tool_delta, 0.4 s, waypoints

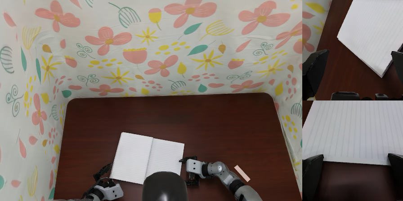R 110 1122 285, -83 55 11, 12 -1 99, 80. L -159 1046 254, 43 48 77, 31 72 -62, 81. Camera 1135, -1 87 49, 100 1 0

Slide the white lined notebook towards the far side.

R518491537504499501501 L500500500500500500501
